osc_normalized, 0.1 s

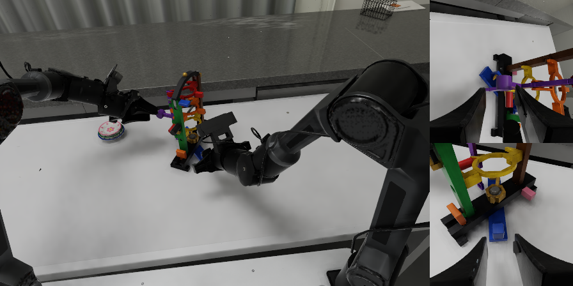R 331 -49 56, 72 33 -61, 42 -91 0, 27. L 453 105 110, 27 -78 -56, -31 -62 72, 34. Camera -172 -31 582, 72 -4 -70, -9 -99 -4

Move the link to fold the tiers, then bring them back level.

[0.000, 0.000, 0.000, 0.000, 0.000, 0.000, 0.46, 0.003, -0.016, -0.012, 0.000, 0.000, 0.000, 0.29]
